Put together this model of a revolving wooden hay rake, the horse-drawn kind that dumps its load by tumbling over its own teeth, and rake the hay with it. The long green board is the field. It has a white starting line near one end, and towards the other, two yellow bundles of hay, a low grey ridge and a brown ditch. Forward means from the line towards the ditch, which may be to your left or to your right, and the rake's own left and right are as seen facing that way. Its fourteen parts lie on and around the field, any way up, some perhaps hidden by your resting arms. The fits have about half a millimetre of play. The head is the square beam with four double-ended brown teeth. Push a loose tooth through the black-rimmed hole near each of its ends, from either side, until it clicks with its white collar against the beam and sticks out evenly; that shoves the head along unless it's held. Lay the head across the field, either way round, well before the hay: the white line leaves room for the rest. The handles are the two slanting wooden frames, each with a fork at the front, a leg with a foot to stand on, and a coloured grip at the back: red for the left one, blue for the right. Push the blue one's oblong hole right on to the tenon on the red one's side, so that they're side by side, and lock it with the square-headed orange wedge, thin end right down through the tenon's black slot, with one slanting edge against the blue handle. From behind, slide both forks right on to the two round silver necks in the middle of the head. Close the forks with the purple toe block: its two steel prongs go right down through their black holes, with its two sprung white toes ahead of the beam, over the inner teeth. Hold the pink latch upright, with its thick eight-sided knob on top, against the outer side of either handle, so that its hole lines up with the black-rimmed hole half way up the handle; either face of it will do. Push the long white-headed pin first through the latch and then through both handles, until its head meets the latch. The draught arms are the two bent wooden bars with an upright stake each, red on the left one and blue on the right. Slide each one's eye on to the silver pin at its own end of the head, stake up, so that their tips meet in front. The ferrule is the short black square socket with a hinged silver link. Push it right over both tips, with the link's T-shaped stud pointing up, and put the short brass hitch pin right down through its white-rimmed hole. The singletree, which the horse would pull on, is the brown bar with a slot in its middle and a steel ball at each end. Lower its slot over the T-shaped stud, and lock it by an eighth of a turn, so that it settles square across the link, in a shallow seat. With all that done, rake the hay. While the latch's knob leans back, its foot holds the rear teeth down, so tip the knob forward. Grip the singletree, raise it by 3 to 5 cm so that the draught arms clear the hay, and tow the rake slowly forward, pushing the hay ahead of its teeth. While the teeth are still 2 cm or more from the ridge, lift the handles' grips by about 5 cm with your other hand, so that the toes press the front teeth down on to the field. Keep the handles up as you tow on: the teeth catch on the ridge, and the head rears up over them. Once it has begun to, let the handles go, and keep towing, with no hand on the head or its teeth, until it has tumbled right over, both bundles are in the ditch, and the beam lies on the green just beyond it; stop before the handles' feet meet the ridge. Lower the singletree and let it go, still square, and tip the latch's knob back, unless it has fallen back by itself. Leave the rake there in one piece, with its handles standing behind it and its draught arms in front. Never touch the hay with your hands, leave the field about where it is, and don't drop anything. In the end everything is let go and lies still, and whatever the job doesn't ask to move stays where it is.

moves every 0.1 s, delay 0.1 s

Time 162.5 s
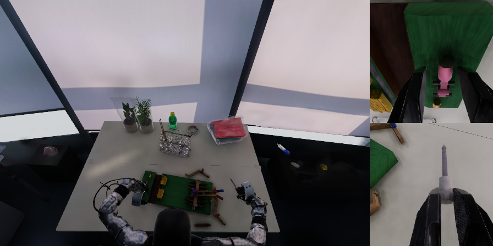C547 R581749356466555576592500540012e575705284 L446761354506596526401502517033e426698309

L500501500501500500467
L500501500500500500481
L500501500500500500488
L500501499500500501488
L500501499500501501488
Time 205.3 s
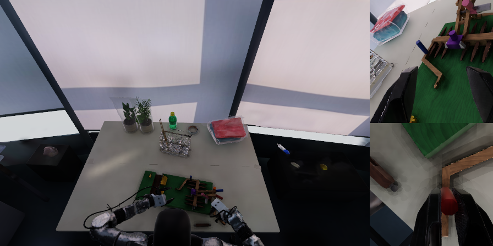C547 R551765322473593526571501571012e575709271 L490738343585526547531548418051e418709295

R506467477
R495455471501498505490
R482449476506498511490
R466453486508495515490
R458458492508492516490
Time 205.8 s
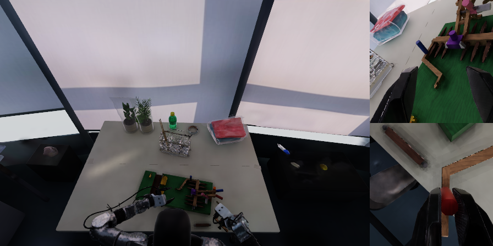C547 R550752311467591526572506569012e575704261 L490738343585526547531548418051e418709295

R454471499507488515490
R455483500504488515490e503501511
R467493500502490511490e503496510
R466502503501490508490
R464507510502490506490
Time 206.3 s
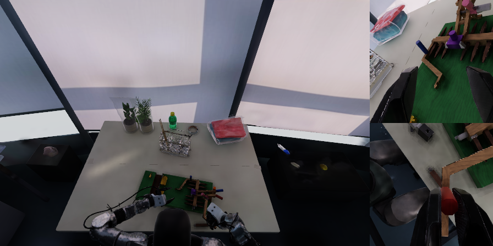C547 R533742312447580528558510581012e575705264 L490738343585526547531548418051e418709295

R462511510501488505490
R464517508498488502490
R464520508498487498490
R472520504496490496490e494504546
R475525499492490492490e485516550
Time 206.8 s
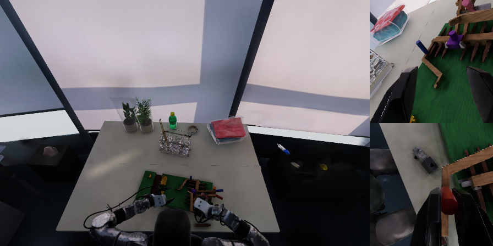C547 R518743321441577526541501591012e575704281 L490738343585526547531548418051e418709295

R480526500492490488490
R484519500495490490490
R493520499494493487490
R494515504497493487490
R490511507499492488490e478495532
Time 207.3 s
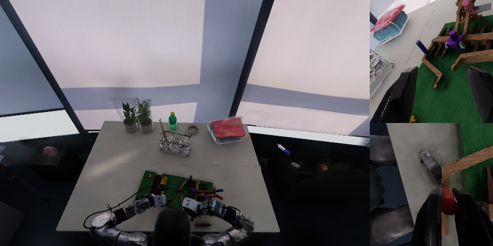C547 R509750322448585512527503596012e568710300 L490738343585526547531548418051e418709295

R498510504498496491490e489489518
R499509504498498494490
R496507503498498497490
R496505506500497498490
R497504509501497498490
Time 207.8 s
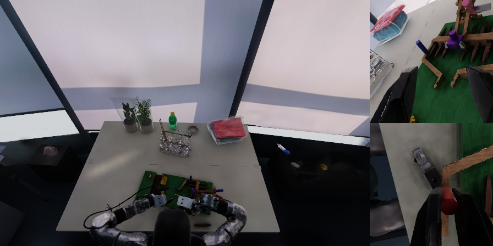C547 R507755324457590508522502598012e562708308 L490738343585526547531548418051e418709295

R497503510501498498490e495490508
R496502510501498497490e494489509
R497502507
R498502502
R498499502
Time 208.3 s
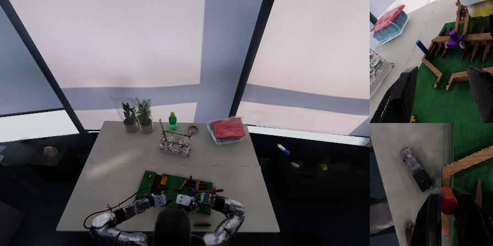C547 R507757328461592507520501598012e560706311 L490738343585526547531548418051e418709295

R497497501
R497497501
R497497502
R498498502
R499499501
hold
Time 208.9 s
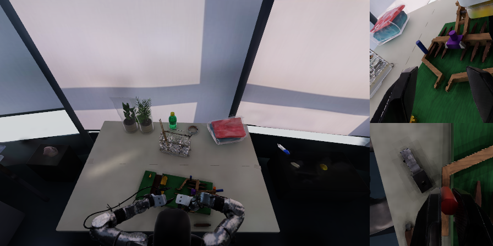C547 R506756328461592507520501598012e560706311 L490738343585526547531548418051e418709295

hold
hold
R501500501501499499490
R502500501501499498490
hold
hold
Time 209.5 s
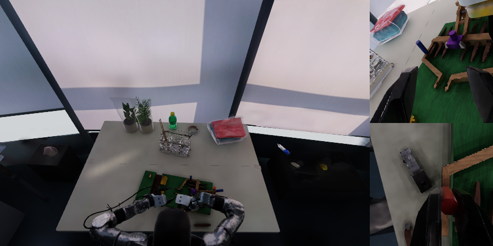C547 R506756328461592507519500598012e560705311 L490738343585526547531548418051e418709295

hold
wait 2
R501500502
R501500505
R501500506
R501500507
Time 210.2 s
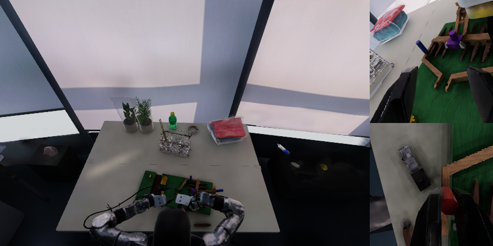C547 R507756329462592507518500598012e560705311 L490738343585526547531548418051e418709295

R501500504
R500500503
R500501502
R500503502
R500502504
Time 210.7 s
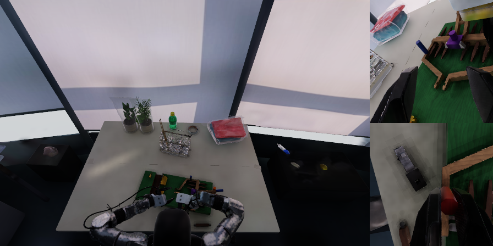C547 R507757330463592507518500598012e560705312 L490738343585526547531548418051e418709295

R501502505
R501500506
R501499508
R501499507
R501499504
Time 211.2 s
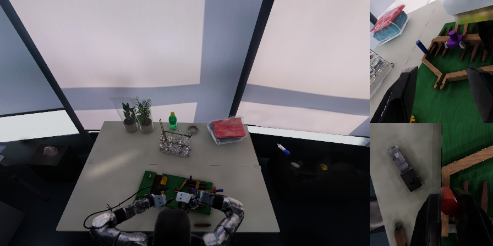C547 R507757331462592507518500598012e560704312 L490738343585526547531548418051e418709295

R501499503
R500499502
R500499502
hold
R501500504
R501500507
R501501506
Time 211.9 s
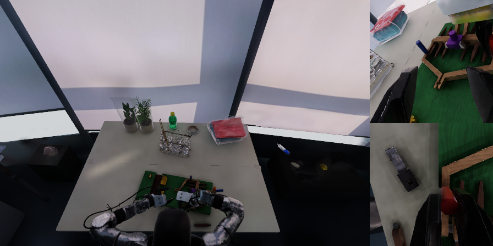C547 R508757333462592507519500598012e560704312 L490738343585526547531548418051e418709295

R501501504
hold
hold
hold
hold
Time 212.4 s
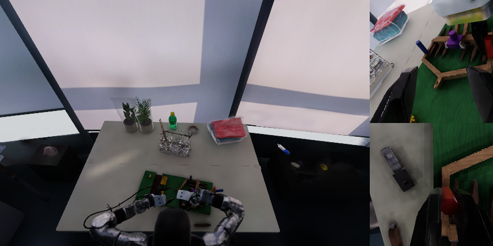C547 R508757334462592507518500598012e559704312 L490738343585526547531548418051e418709295

R500500500501500500514
R500500500501500500514
R500500500500500500512
hold
hold
hold
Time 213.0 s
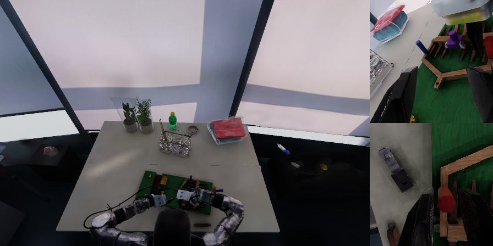C547 R508757334462592508519499598024e559703312 L490738343585526547531548418051e418709295

hold
R498494500
R495487500
R490475500499500500506
R486469499498500501506
R502468499501500502500 L502504496495500503500
R520471498504500502500 L505508493489499505500
R526475498505500502500 L506509491486499506500
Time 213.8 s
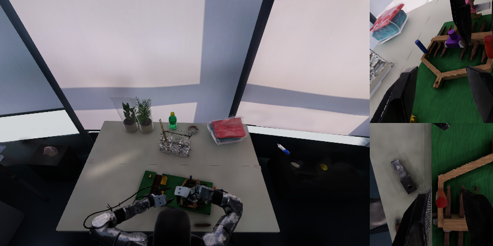C547 R507746335462592510520498598030e558698313 L491739342584528546530547417051e418708295

R523478497507498502500 L506512489484498506500
R527479499509499501500 L506512488484499507500
R528482501510500500500 L505512489485499507500
R528483499510499498500 L506512489484499507494
R530483499510500497500 L507513488483499507494
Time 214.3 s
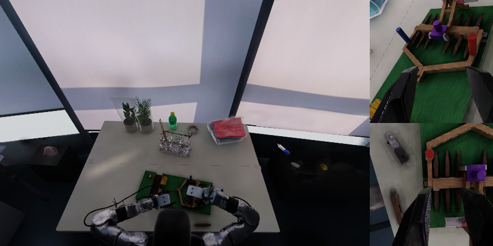C547 R521737335462590520521487597030e569690300 L493742339580545540527533410050e419706298

R529484499509500496500 L507512488484499506500
R515491500505499498500 L507513487483499507500
R503497500 L507514486481498509500
L508515484479498510500
L507516483477498511500
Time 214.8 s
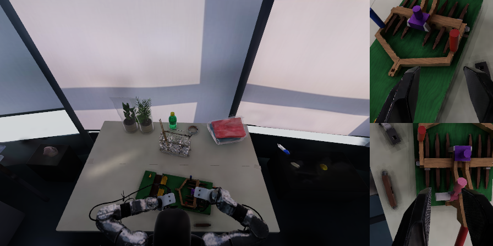C547 R529732334465589528520478595030e573686290 L497746334573562528526513404045e423706304

L506516484477497510495
L506516485477497511495
L506514486479498510500
L505512488482498509500
L502511490485498507500
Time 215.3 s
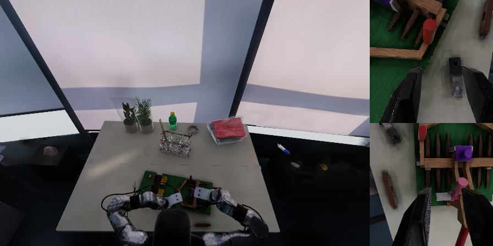C547 R529733334465589528520478596030e573686290 L500752327563577509528488405041e431707313

L501507493490499505500
L502505494492499504500
L503504495492499504500
L504505493491499504500
L504505494491499504500
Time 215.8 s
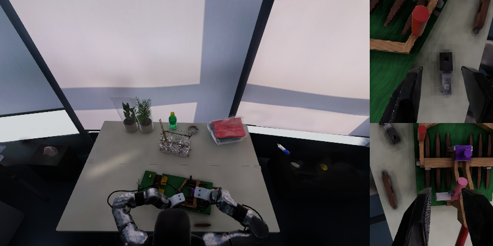C547 R529733334465589528520478595030e573686290 L501755324556583498531477408041e435707316

L504505494491500504500
L502503496494500503500
L501501498497500501500e504505501
Le501505500
L502498501
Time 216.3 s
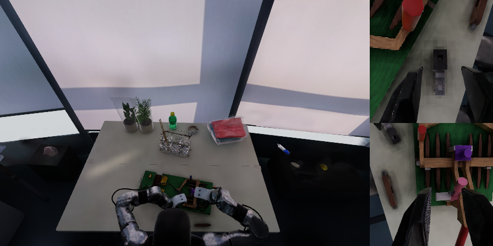C547 R529733334465589528520478595030e573686290 L502757322553584491533470410041e438708318

L502497502
L502498501
L501499501
L501499501
hold
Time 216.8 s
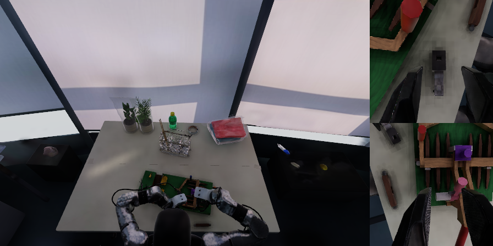C547 R529733334465589528520478595030e573686290 L502757322553584491533470410041e439709318

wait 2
R494503514505495502500 L505511500
R488507527509490504500 L510522499
R488507528509490504500 L509523499
R489506530511490505500 L507522499
R488506532514488505500 L508520499
